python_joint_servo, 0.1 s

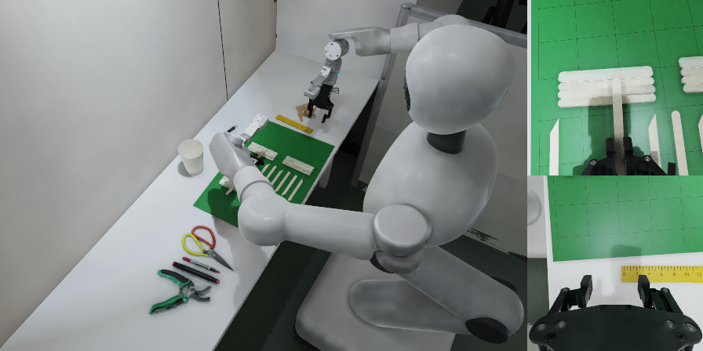R joints 105 61 -120 -86 35 14 66, 432 -292 87, 0 34 -94, 100 -1 0, 49. L joints -83 15 106 -52 -53 18 -51, 538 -24 38, 3 -58 -82, -100 -3 -2, 8. Camera 35 721 1131, 32 -51 -80, -85 -53 0
right.servo_j([1.841, 1.066, -2.103, -1.504, 0.614, 0.243, 1.158])
right.gripper.move(0.049)
left.servo_j([-1.451, 0.270, 1.848, -0.915, -0.928, 0.307, -0.887])
left.gripper.move(0.008)

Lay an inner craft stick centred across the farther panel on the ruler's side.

right.gripper.move(0.050)
left.servo_j([-1.428, 0.128, 1.842, -0.767, -0.930, 0.309, -0.893])
left.gripper.move(0.001)
